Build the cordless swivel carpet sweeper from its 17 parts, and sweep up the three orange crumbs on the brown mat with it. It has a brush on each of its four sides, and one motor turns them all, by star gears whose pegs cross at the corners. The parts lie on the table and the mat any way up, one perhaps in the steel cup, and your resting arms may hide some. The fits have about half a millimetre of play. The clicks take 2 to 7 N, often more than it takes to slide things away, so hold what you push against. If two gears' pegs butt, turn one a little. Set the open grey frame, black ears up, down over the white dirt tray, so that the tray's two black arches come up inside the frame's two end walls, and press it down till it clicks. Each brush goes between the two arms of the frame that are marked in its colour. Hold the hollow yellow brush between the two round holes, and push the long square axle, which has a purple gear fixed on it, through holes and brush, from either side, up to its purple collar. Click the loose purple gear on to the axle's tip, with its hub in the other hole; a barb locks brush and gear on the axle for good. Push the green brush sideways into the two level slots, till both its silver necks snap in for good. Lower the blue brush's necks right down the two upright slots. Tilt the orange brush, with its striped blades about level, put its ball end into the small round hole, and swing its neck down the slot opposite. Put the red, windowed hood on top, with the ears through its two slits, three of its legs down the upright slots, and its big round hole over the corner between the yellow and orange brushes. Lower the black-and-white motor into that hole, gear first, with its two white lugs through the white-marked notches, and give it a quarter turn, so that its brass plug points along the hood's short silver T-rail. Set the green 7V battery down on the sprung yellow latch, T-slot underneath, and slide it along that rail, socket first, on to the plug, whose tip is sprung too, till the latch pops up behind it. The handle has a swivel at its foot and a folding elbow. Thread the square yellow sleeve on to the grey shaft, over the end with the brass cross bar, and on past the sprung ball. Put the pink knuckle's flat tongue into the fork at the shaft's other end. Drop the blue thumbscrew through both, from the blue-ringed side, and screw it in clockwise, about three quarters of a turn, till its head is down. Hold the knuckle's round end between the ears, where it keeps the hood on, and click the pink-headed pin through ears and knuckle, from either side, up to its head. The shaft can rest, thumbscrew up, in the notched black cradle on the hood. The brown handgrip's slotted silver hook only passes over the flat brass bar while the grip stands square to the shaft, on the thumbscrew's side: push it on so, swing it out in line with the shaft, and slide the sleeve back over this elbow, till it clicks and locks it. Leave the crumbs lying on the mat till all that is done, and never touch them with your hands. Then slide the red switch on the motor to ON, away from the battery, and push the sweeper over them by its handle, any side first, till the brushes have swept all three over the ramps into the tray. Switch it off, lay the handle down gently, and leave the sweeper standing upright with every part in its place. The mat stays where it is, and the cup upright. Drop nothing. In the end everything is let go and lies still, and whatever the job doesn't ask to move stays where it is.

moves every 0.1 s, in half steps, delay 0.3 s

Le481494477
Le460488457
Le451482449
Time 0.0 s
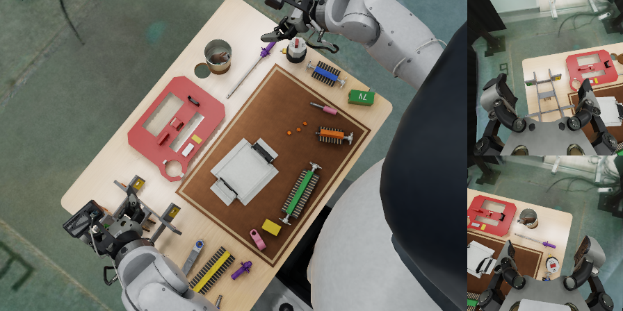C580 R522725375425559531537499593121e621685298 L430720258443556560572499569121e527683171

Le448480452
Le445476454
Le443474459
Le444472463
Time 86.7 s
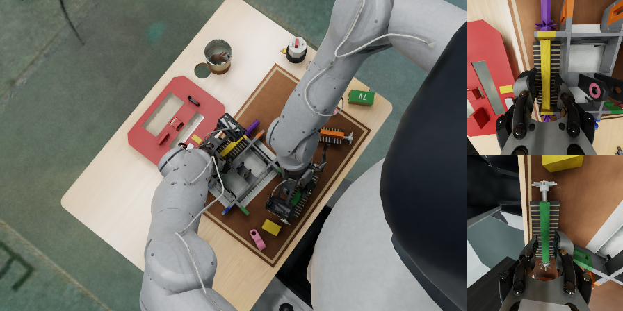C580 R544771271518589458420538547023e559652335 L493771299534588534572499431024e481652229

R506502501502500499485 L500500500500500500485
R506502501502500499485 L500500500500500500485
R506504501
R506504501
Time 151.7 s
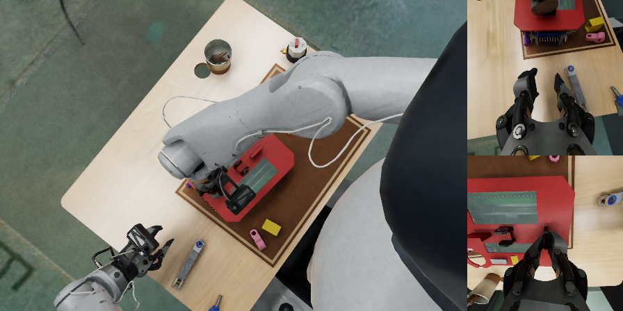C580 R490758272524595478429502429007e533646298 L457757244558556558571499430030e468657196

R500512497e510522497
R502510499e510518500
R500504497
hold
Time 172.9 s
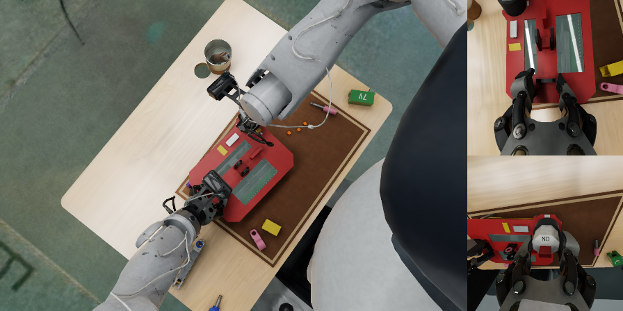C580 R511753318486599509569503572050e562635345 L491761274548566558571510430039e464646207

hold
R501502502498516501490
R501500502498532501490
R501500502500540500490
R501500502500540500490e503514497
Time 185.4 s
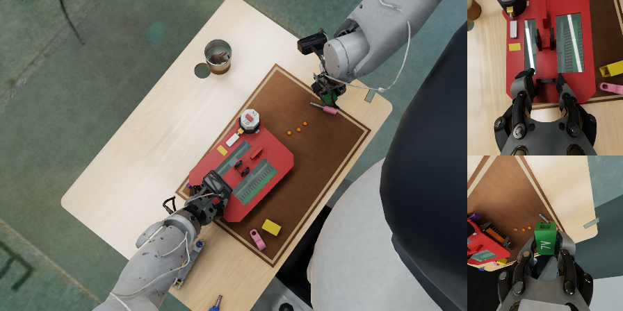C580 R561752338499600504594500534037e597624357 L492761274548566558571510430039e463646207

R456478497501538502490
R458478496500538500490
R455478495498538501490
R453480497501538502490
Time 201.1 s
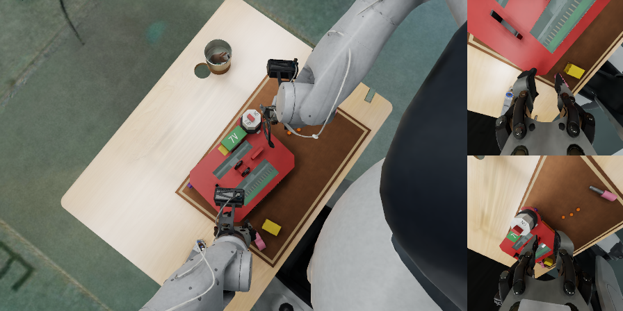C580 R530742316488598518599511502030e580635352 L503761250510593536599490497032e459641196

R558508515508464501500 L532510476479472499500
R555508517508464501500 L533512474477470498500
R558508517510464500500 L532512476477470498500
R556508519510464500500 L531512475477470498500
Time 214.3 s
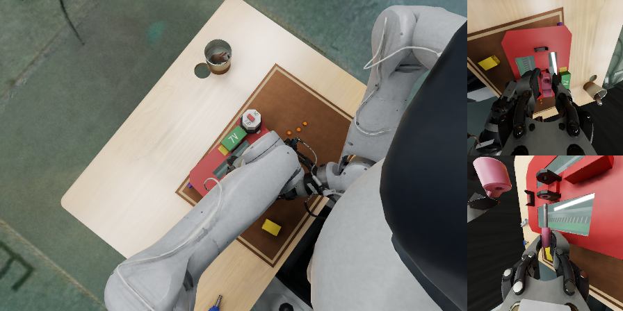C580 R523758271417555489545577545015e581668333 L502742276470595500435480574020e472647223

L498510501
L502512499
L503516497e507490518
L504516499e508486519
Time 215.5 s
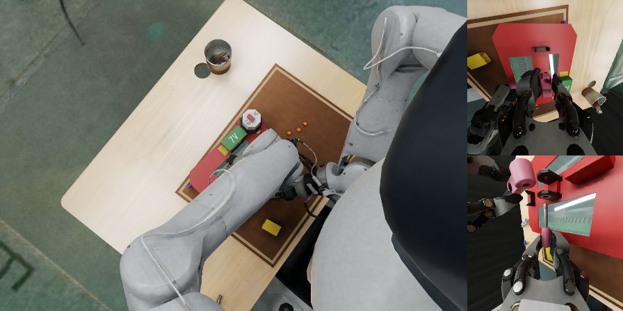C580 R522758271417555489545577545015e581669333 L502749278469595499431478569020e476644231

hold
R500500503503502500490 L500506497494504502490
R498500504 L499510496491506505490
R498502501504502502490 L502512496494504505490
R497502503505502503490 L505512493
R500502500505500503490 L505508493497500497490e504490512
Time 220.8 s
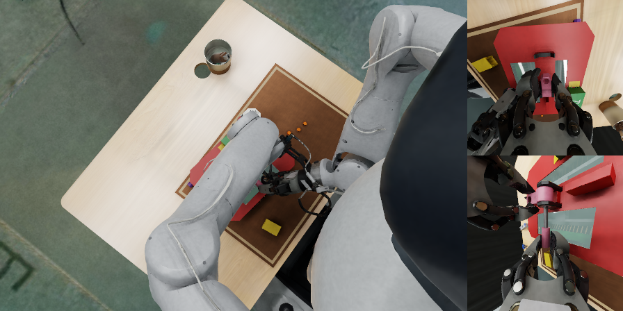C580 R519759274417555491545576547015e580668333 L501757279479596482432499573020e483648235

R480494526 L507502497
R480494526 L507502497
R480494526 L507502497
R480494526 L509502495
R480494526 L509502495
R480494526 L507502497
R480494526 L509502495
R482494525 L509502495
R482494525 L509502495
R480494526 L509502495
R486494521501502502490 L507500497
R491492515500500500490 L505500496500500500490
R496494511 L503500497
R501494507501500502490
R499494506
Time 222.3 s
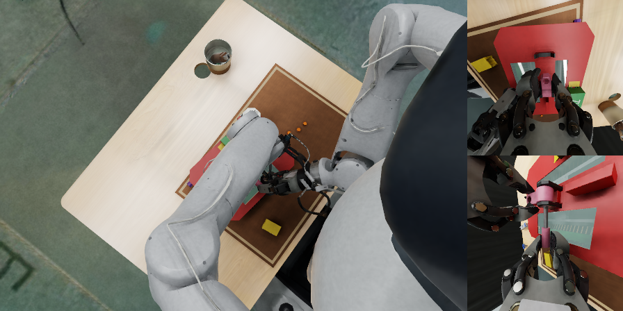C580 R519759274417555490545576546015e580668334 L501757279479596482431499573020e483648235

R503496503500498500490 L499500498
R504496499499498498490 L494500499
R503496497 L494500499
R502496499 L494498502
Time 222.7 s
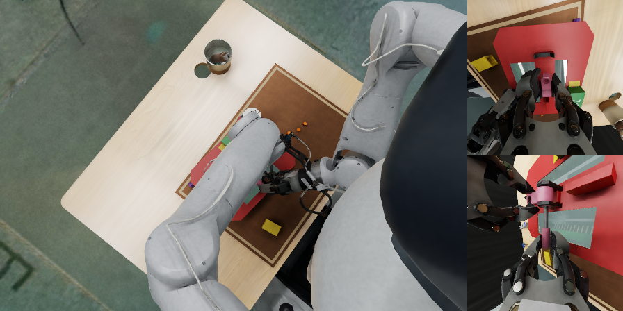C580 R520759274418556489545576546015e580667334 L502757279480596482432499573020e483648235

L494498502
L494498505
L494498505
L494498505
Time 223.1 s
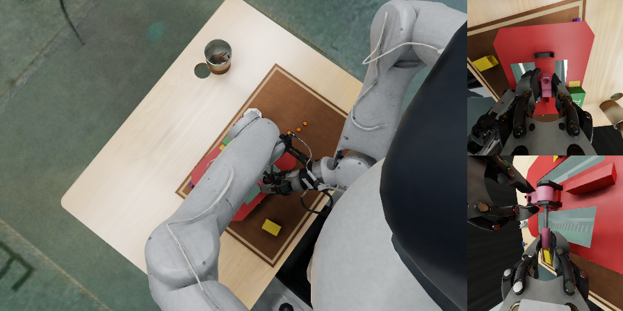C580 R520759274418556489546576546015e580667335 L502757279480596482432500573020e483648235

L494498505
L494498505
L494498502
L494498502
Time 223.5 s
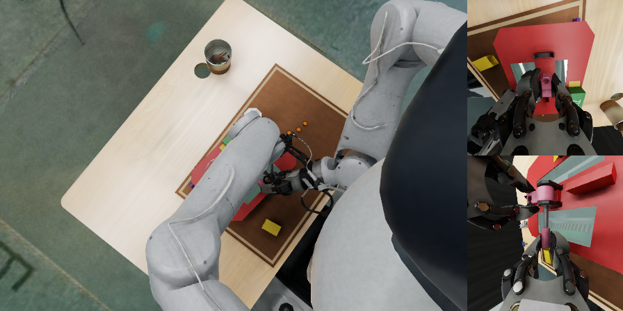C580 R521759274418556489546576546015e580667335 L502757279480596482432500573020e483648235

L494498502
L494498502
L494498502
L494498502
L494498502
L495498504
L497498503
L497500503
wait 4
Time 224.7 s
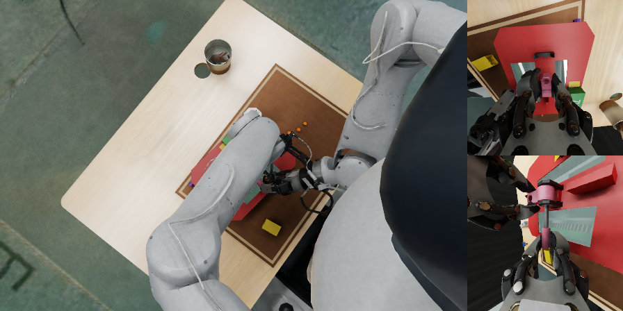C580 R520758274418556488545576546015e580666335 L502757279480596482432499573020e483648235

R501502502497498500490
R501502502496496501490 L501498502
R501502504 L503498503
R503504507497496500490 L503498503
R505504506 L503500503
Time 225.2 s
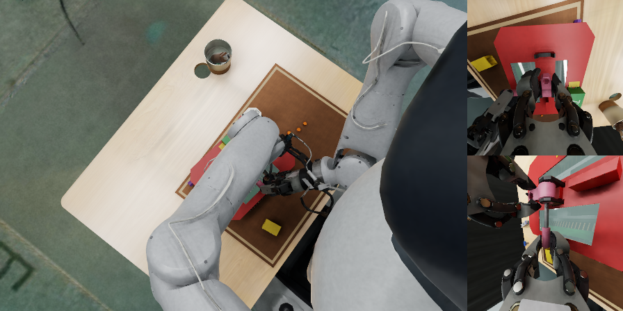C580 R520758273418555486544577545015e580666335 L502757279480596482432499573020e483648235

R506506508499496498490 L503500503
R505506506 L504500502
R503506507 L504500502
R505504503
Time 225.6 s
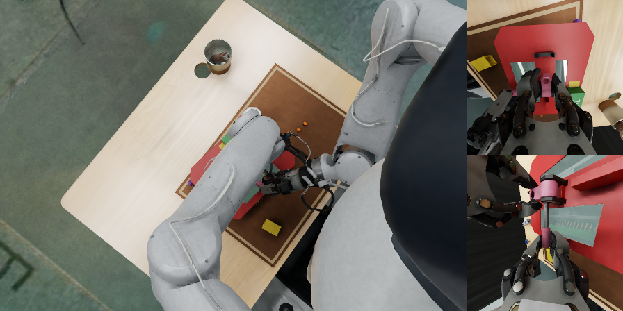C580 R520758273418554482542579544015e580665336 L502757280479596482432499573020e484648235

R505504503
R505504503
R505504503
R505504503
R505504503
R504504502
R503504500
hold
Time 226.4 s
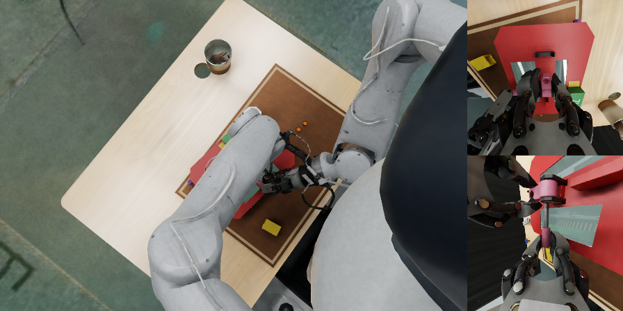C580 R520758274418554482542579545015e580665336 L502757280479596482432499573020e484648236

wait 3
L502500499500500500508
L502498499
L500498500
L500500500
hold
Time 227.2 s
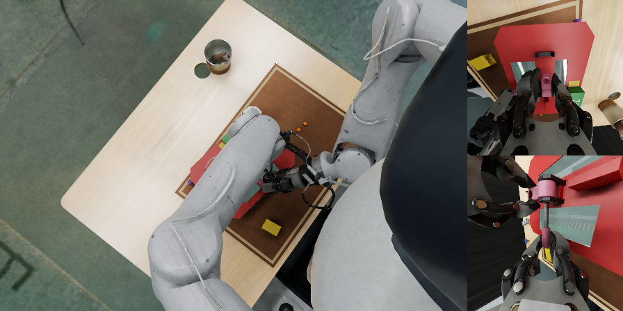C580 R521758274418555482542579545015e580665336 L502757280479596482431499573020e484648236

hold
R501498502497500503490
R503498500495500504490
R504500502495500504490
R504500502495500504490
R504500502495498504490
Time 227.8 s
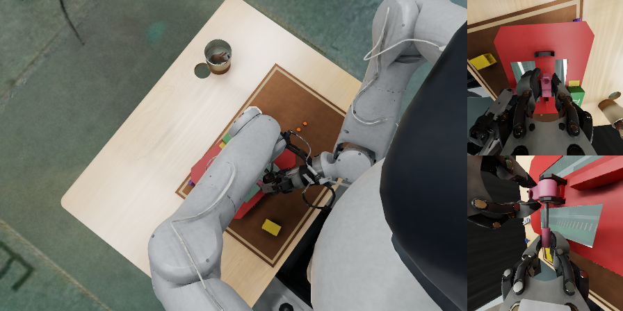C580 R521758274418553481542580544015e580665336 L502757280479596482431499573020e484648236

R504500502495498504490
R502500506
R499502506
R498500504
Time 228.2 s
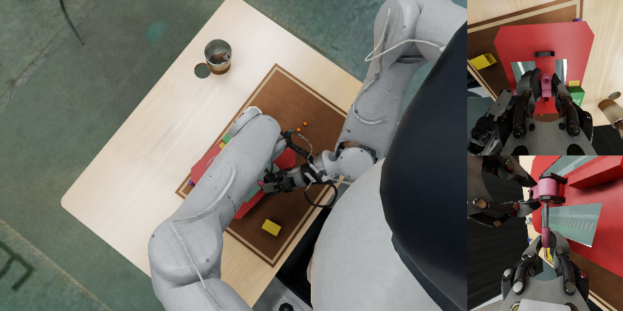C580 R521758274416550479539582541015e581665336 L502757280479596482431499573020e484648236

R497498505
R495498504
R495498504
R497498503
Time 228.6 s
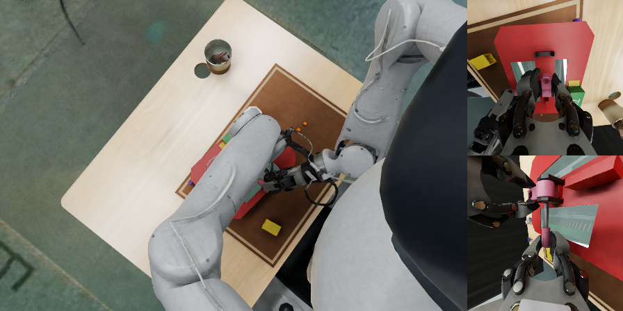C580 R521759275416550478539583541015e582665336 L502757280479596482431499573020e484648236

R497498503
R497498503
R497498503
R497498503
R497498503
R497498503
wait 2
R495498504
R494498505
R492500506
R492500506
R492498509
R490498510
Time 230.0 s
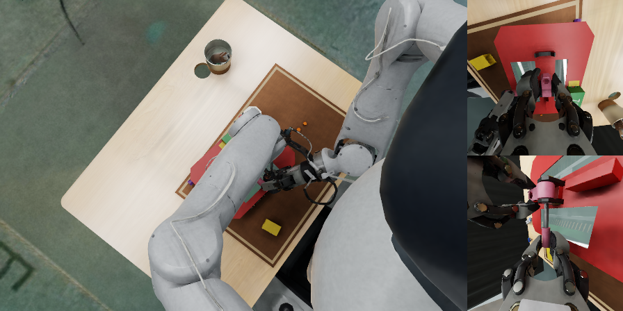C580 R521758275416550478538583541015e581665337 L502757280479596482432499573020e484648236

R490498513501504502490
R495498507
R495498507
R495498507
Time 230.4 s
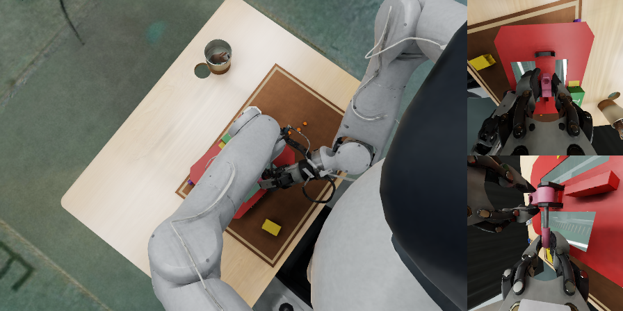C580 R520758276416550478539583541015e581665337 L502757280479596482431499573020e484648236

R495500507
R495500507
R497500505
R497500505
R497500505
R497500505
R497500505
R497500505
R497500505
R497500505
R497500505
R495500507
R493498508 L502500499
R492498509503502503490 L503500497
R490498510 L503500497
R490498510
R489498512 L503500497
R489498512 L503500497
R489498512 L503500497
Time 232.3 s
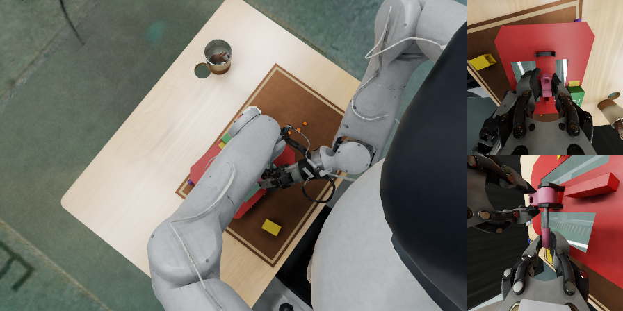C580 R520758276416550478538583541015e581665337 L502757280479596482431498573020e483648236

R489498512 L503500497
R489498512 L503500497
R489498512 L503500497
R489498512
R489498512
R489498512
R489498512
R489498512
R489498512
R489498512
R489498512
R489498512 L503500497503502497500
R489498512 L503500500507502492500
R490498510 L503500500508502491508
R490498510 L503500500508500491500
R490498510 L503500500507500492500
R490498510 L503500500507500492500
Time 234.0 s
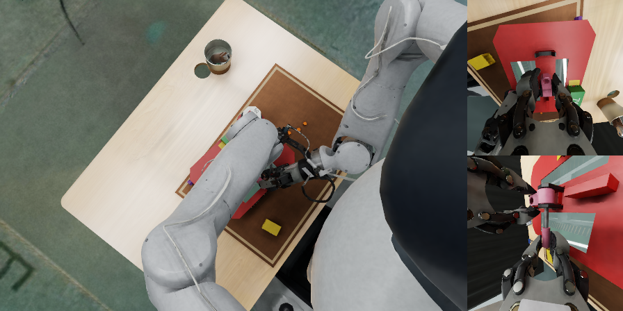C580 R519758277416549478538583541015e581665337 L502757280482597486432498573020e481648234

R490498510
R492498509
L493498503
L493498503
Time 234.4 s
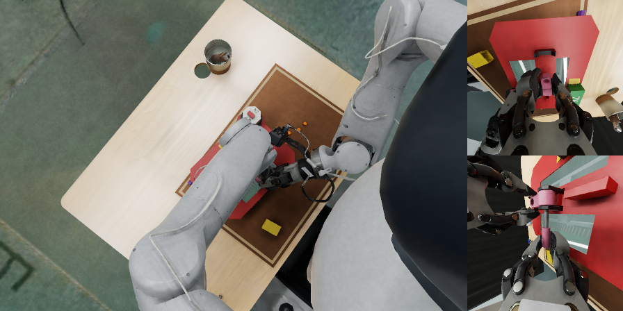C580 R519758277416549479538583541015e581665337 L503757280488599490432499573021e478647231

L493498503
L493498503
L493498503
L494500502
L494500502
L496500501
L496500501
L496500501
L496500501
L496500501
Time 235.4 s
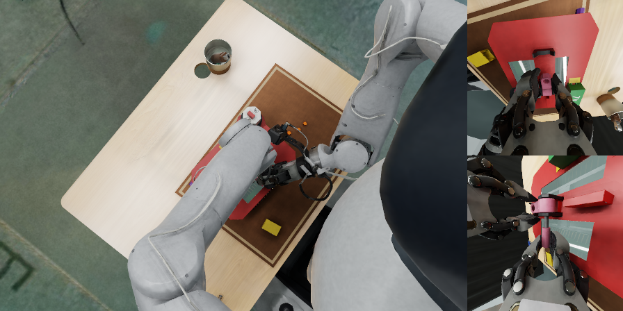C580 R518758278415549480538583541015e581664337 L503757280488599491432499573020e478647231

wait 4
R500500500503502497490 L498498501498500504490
R497502503506502495490 L498498501497500505490
R495502504506500495490 L500498500494500505490
R495502507506500495490 L502498499494500505490
R498502504503500495490 L504498499494500505490
R501500504499500493490 L507500497494500502490
R501500504497502493490 L507500497494500502490
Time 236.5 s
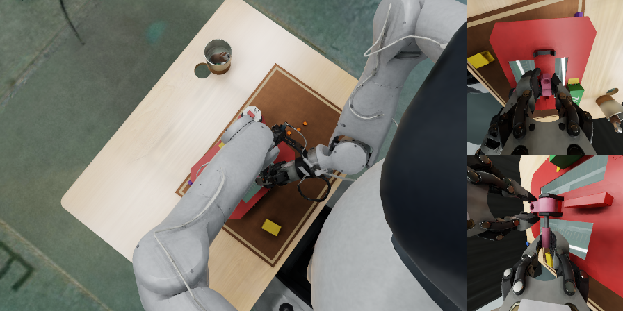C580 R517758279416552482540580544015e580664338 L502757280484598488432498573020e480647233

R501498504497502493490 L509498498494500502490
R501500504 L509500498
R502502506 L507500499
R501502504 L507502497
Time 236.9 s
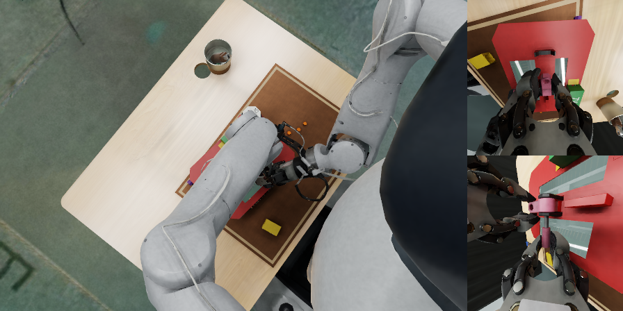C580 R517757278419555481543579543015e580662339 L502756280481597484431498573020e482648234

R501502504 L507502497
R501502504 L507500497
R501502504 L507500497
R501502504 L506502498
R501502504 L506502498
R501502504 L506500498
R501502504 L507500497
R501502504 L507500497
R500502503 L506500498
L506500498
L502502499
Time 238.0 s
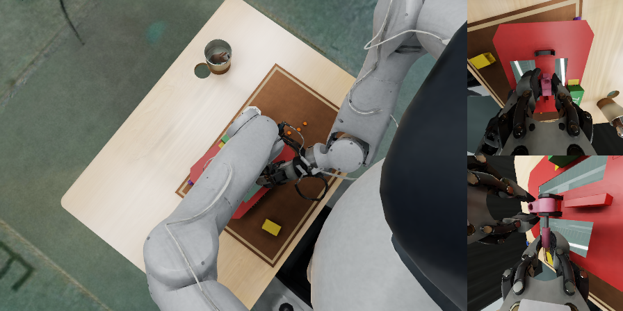C580 R517757279419556481545579542015e580662339 L502756280481597484431499573020e482648235

L497502500500500500490
L499502498500500500514
L500500497498500501510
L500500497498500501507
L504500499
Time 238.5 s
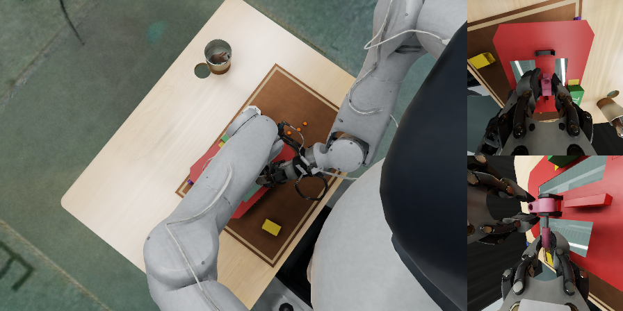C580 R517757279419556481545579542015e580662339 L502756281481597484431499573021e483648235

L506502498
L506502498
L507500499
L507500499
L507500499
L507500499
L507500499
L504500499
L504502499
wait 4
L494474489
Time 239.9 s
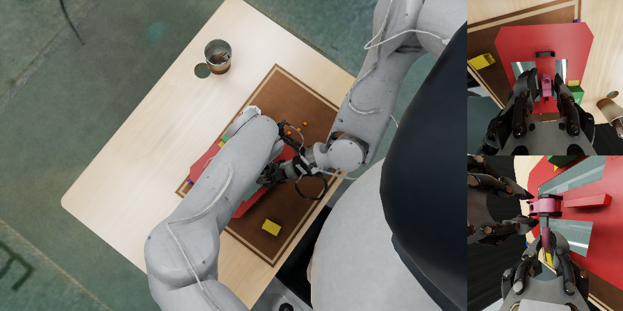C580 R517757279419556481545579543015e580662339 L501756280480597483431498573029e482647235

L486448480
L478454479503512500500
L480474478504522502500
L480494470502532506500
L480504470503538507500
L481510467503538507500
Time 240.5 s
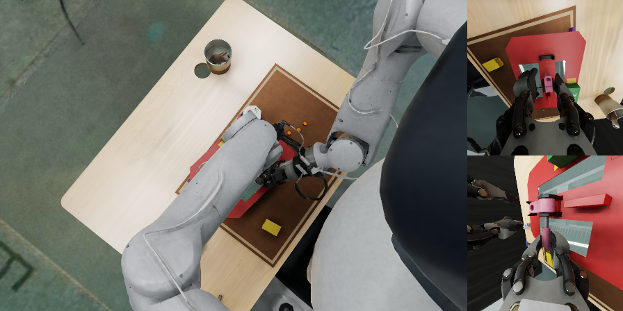C580 R517757279419556481545579543015e580662339 L499750277479597485436498576029e476643232

L479510465502538506500
L481510467502538506500
L481508467504538505500
L481508464502538506500
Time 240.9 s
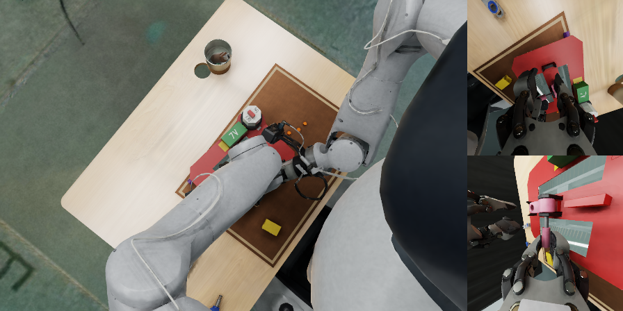C580 R517757279419556481545579543015e580662339 L496751270472596495458493591029e472639229

L478510464503538507500
L482510465503538507500
L481510464502538506500
L481510467502538506500
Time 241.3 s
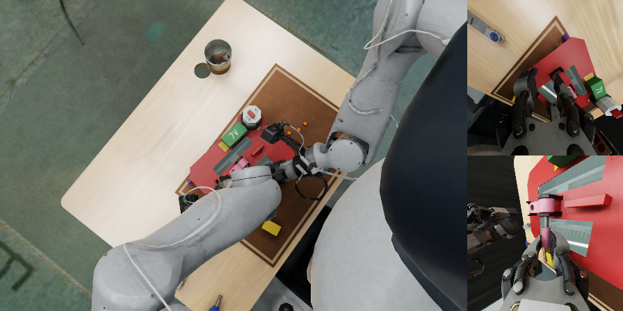C580 R517757279419556481545579543015e580662339 L492753264469595506486489598029e468636226

L478510466502536506500
L481510464502538506500
L479508465503538507500
L480510462503538507500
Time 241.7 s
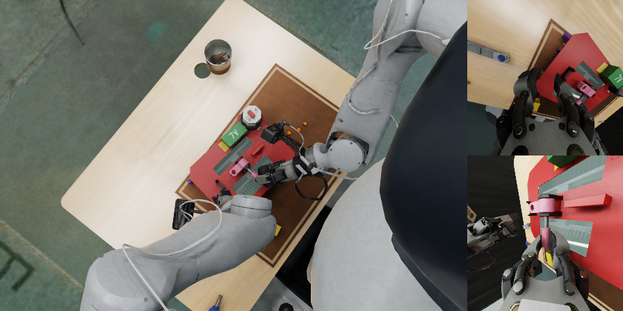C580 R517757279419556481545579543015e580662339 L489755258468593518514486598029e466633224

L481510464502538506500
L480510462502536506500
L479510465502536506500
L481510464502538506500
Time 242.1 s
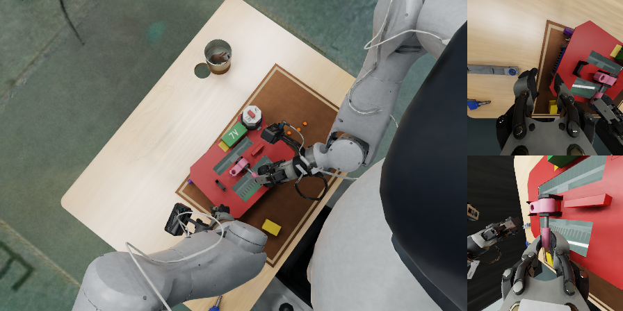C580 R517757279419556481545579543015e580662339 L485757252471591530542484589029e465631224

L481510467503538507500
L479510465502538509500
L482512465501538507500
L484512464502538506500
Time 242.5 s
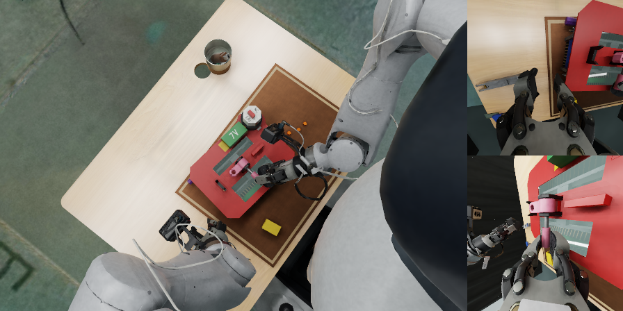C580 R517757279419556481545579543015e580662339 L482759246476589539562484576029e465630224

L481512464503538507500e499512493
L481512464502538506500
L481512464502538506500
L481512464503538507500
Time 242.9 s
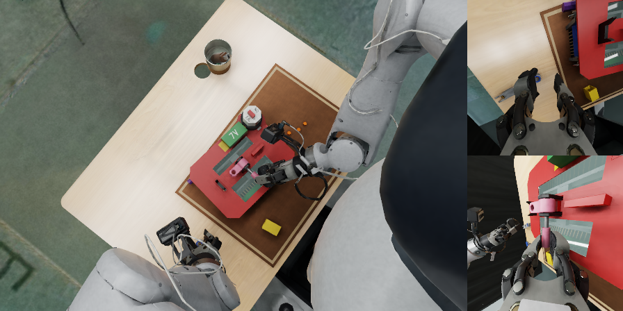C580 R517757279419556481545579543015e580662339 L478761240485587548584485552029e466631225

L484512464503538507500
L484512464502538506500
L482512465502538506500
L482512465502538506500
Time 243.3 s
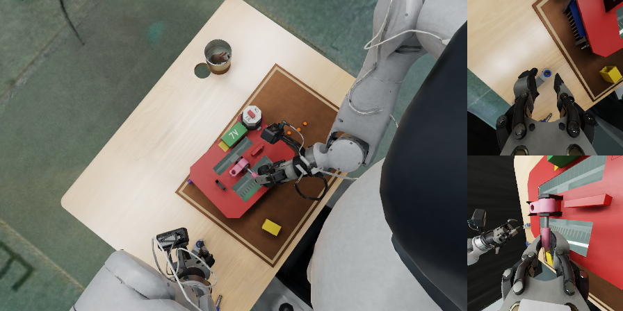C580 R517757279419556481545579543015e580662339 L474763234496585553596488526029e466634224

L484512464502538506500
L484512464503538507500
L484512464503538507500
L492508478503522503500
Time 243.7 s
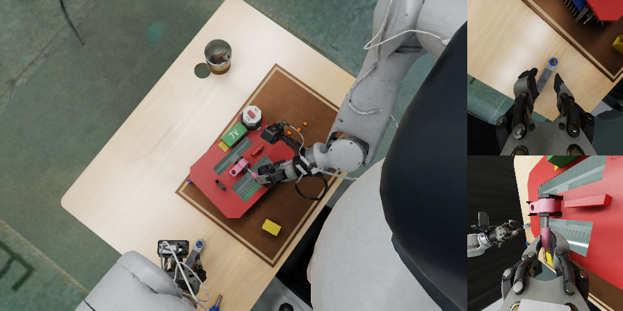C580 R517757279419556481545579543015e580662339 L471766228508583555600492498029e467638223

L491508482501520502500
L491508479503524503500
L488508476501522504500
L495504484500512503500
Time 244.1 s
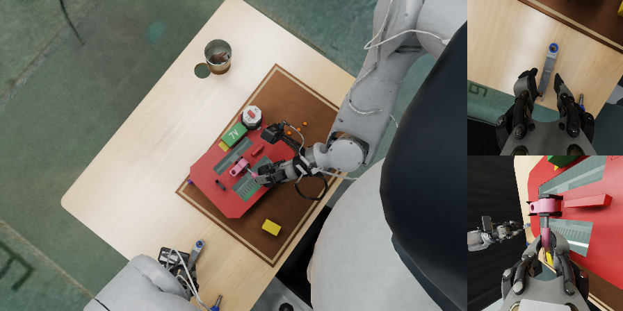C580 R517757279419556481545579543015e580662339 L469767223516583554598496478029e468642222

L494502489501510502500
L494504487501514502500
L492504484500516503500
L492504484500516503500
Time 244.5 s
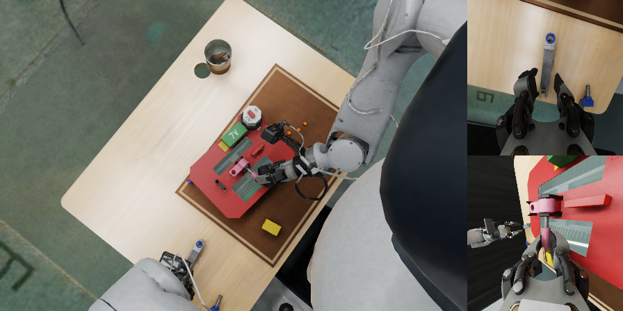C580 R517757279419556481545579543015e580662339 L467768220522582553593498464029e469645221

L493504485503516503500
L497504490501508502500
L499502493
hold
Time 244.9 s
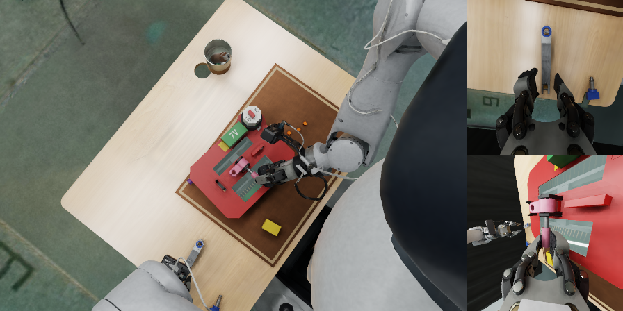C580 R517757279419556481545579543015e580662339 L466769218526582551589500454029e470647220

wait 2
L502512506
L506522513
L511524517
L509516514
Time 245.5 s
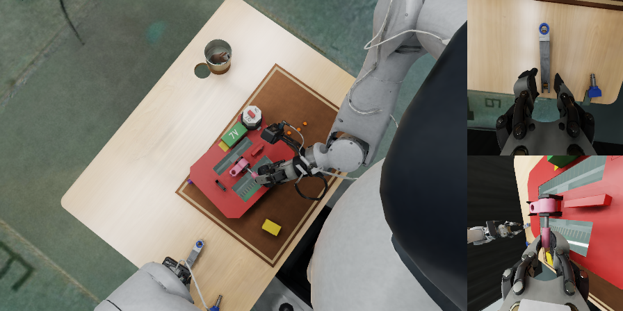C580 R517757279419556481545579543015e580662339 L466769217527582550588501452029e470648219

L506512511
L506512511
L508514509
L506514511
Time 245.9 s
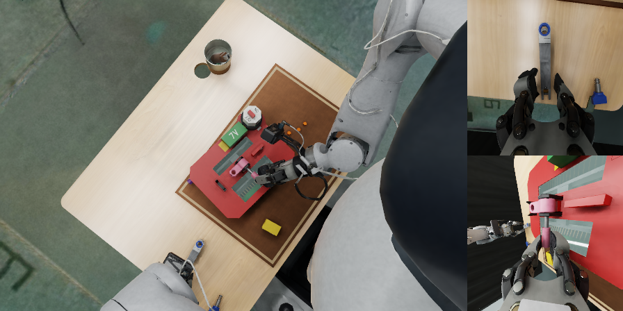C580 R517757279419556481545579543015e580662339 L467774220527582550588500452029e471650219

L505512509
L505512509
L505508506502500499471
L504502505502500499471
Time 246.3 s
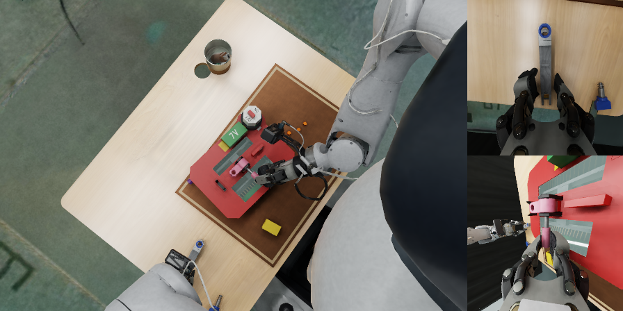C580 R517757279419556481545579543015e580662339 L468776221527582550588501452029e472652218

L501500502502500499480
L501500502500500500480
L501500502500500500480
hold
